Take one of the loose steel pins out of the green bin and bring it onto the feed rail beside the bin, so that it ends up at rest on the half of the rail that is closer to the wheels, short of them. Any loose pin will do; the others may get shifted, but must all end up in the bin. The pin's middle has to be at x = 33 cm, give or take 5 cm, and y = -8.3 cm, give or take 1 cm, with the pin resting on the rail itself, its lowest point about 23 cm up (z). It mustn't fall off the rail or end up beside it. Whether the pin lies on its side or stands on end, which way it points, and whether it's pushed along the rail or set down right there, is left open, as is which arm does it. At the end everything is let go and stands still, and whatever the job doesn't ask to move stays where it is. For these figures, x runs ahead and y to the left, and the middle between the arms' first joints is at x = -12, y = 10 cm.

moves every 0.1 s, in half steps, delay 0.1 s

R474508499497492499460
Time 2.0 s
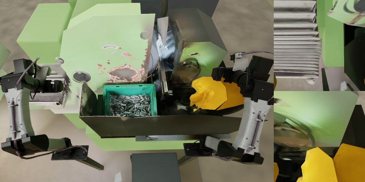C557 R604642369494556583600501506094 L386669362498588548600501504094

R447518495493486499460
R425524494490480499460
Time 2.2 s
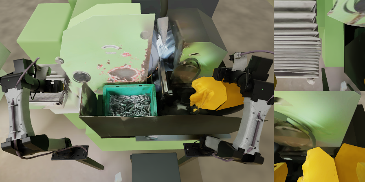C557 R602643369492557582600501509064 L386669362498588548600501504094

R421524489492482498473
R422522488493484499484
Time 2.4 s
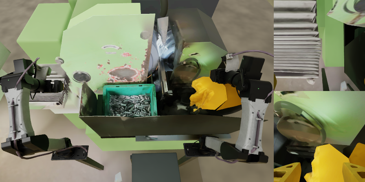C557 R596645369487559580599501515044 L386669362498588548600501504094

R452512488496492500500
R455510489496494500500
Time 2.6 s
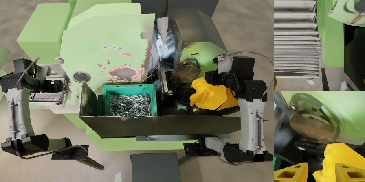C557 R588648368481562576597501523028 L386669362498588548600501504094

R443514488495490498500
R427522488492484498500
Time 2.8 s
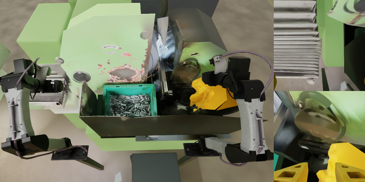C557 R583649368478563574596500528028 L386669362498588548600501504094

R452516492495492498500
R452520497493494499500
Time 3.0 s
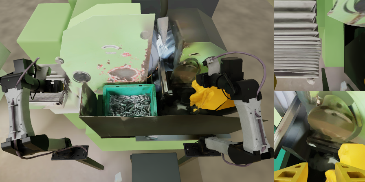C557 R576651366474565572594500534028 L386669362498588548600501504094

R442522498492490498500
R425526496490484499500
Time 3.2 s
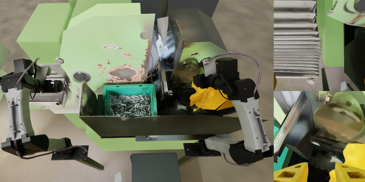C557 R572652366472566569593500538028 L386669362498588548600501504094

R450520501493492499500
R449518499495492498500
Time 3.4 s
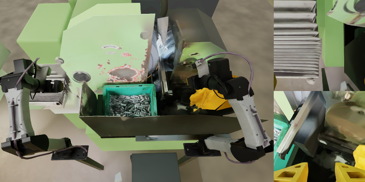C557 R567654365469568566591500542028 L386669362498588548600501504094

R439518497495488498500
R421522498494484497500
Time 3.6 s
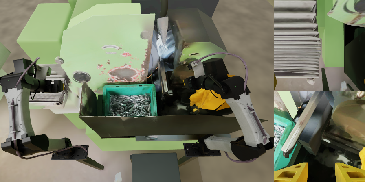C557 R561656364467571562588500547028 L386669362498588548600501504094

R445516503495490498500
R445514503496490497500
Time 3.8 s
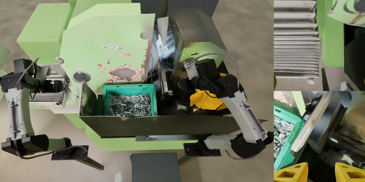C557 R555659364464573558585500552028 L386669362498588548600501504094

R436510501497488499500
R418512497497482499500
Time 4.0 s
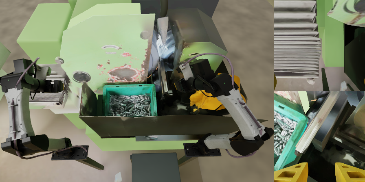C557 R551662363463575555583500555028 L386669362498588548600501504094

R441502501498488501500
R441496501501488502500
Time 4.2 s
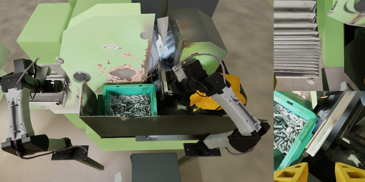C557 R545665363462578550580500560028 L386669362498588548600501504094

R432490501501486502500
R413494500501482502500
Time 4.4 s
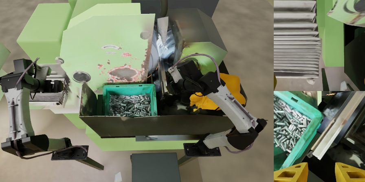C557 R542667362462579548578500562028 L386669362498588548600501504094

R436490504502488503500
R436492501502486503500
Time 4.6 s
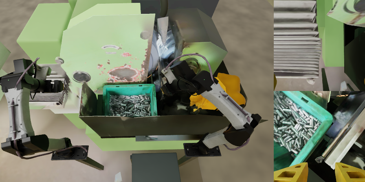C557 R536669362461581544574500567028 L386669362498588548600501504094

R427488500502484503500
R409492498499478503500
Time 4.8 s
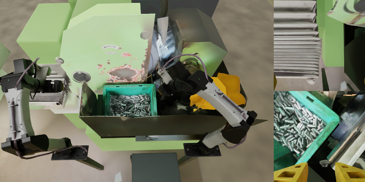C557 R532671362461582541572500569028 L386669362498588548600501504094

R431492500501484502500
R436494497501484502500
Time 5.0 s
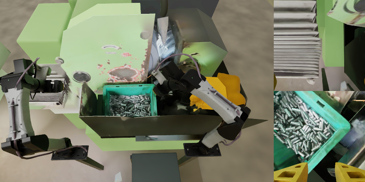C557 R524673362460583538568500573028 L386669362498588548600501504094

R437488494502482503500
R432490492501480502500
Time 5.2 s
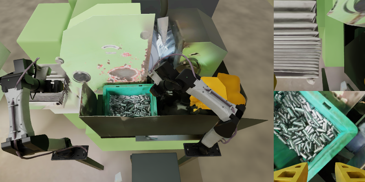C557 R520674362459584536566500575028 L386669362498588548600501504094

R439496493498482501500
R448494493499484503500
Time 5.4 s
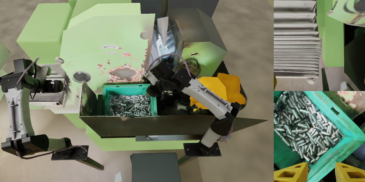C557 R515675361459585534563499578028 L386669362498588548600501504094

R462486494500488504500
R467482493501488506500
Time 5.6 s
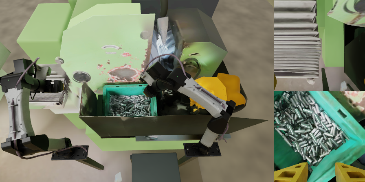C557 R512677361459586531560499580028 L386669362498588548600501504094

R467480493501488506500
R467484493500488504500
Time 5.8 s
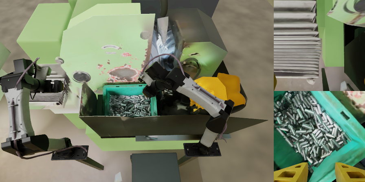C557 R511676361459586531559500581028 L386669362498588548600501504094

R467486493502490503500
R467488493502490503500
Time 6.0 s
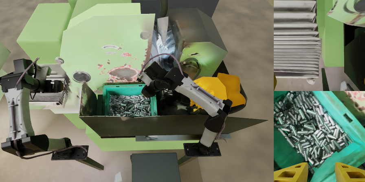C557 R509677361459586529558500582028 L386669362498588548600501504094

R467486493500490504500
R472484495501492506500
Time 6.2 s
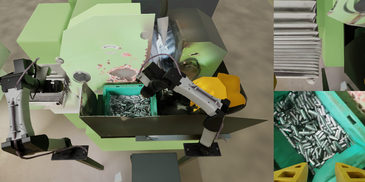C557 R508677361459587528556500583028 L386669362498588548600501504094

R477484497501492506500
R481482495503494505500
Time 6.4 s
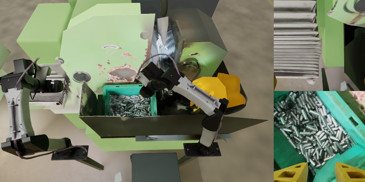C557 R507678361459587528556500583028 L386669362498588548600501504094

R482480496503494505500
R484482495503494505500
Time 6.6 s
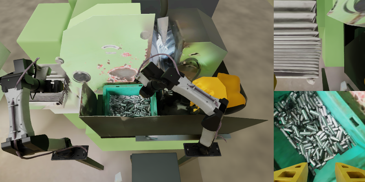C557 R507678361459587528555500583028 L386669362498588548600501504094

R485482497503496505500
R485482497501496506500
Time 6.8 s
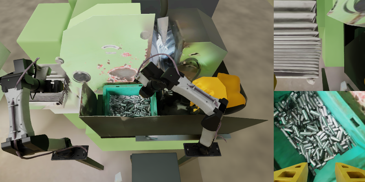C557 R506678360459587527555500583028 L386669362498588548600501504094

R485482497501496506500
R485482497501496506500
R485482497501496506500
R485482497501496506500
R488486495503496505500
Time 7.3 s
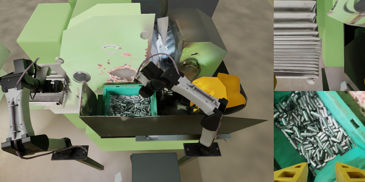C557 R506677361459587527555500584028 L386669362498588548600501504094

R490490494502496503500
R491490496
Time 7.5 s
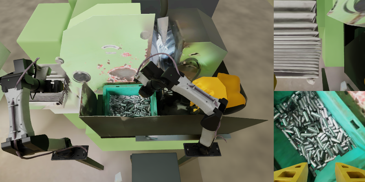C557 R506677360458586527555500584028 L386669362498588548600501504094

R492490498
R492490498
R492490498
R492490498
R492490498
R494492497
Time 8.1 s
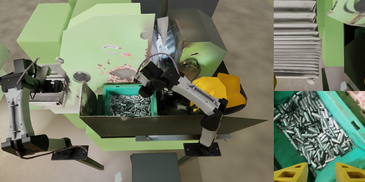C557 R505676360457586528554500584028 L386669362498588548600501504094

R496496500
R497498499
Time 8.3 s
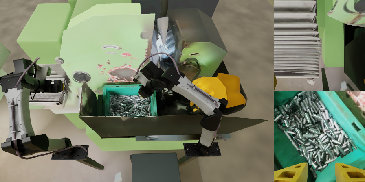C557 R505676360457586528554500584028 L386669362498588548600501504094

hold
hold
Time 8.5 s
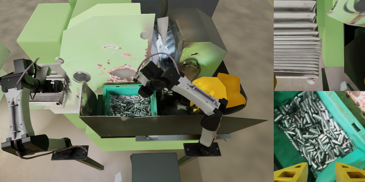C557 R505675360457586528554500584028 L386669362498588548600501504094

R495520503498492497505
R490540508496482493505
R487568514492472486500
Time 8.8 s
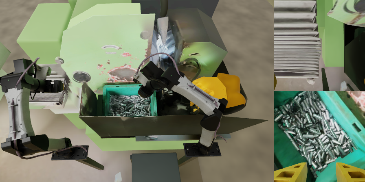C557 R504676360456586527552500586031 L386669362498588548600501504094

R487588518492464482500
R495578519493470483500
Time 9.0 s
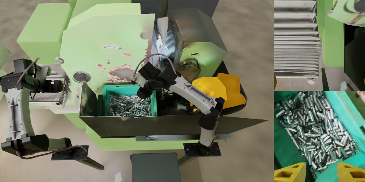C557 R502681360457588522545500589032 L386669362498588548600501504094

R497578520496468484500
R497582520495466482500
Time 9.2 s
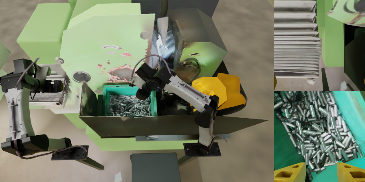C557 R501687361460590517537499593032 L386669362498588548600501504094

R499582519495470482500
R499592519495472482500
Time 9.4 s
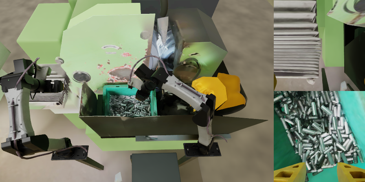C557 R500692362462592512529499596032 L386669362498588548600501504094

R500588516497474486500
R500594516497474486500
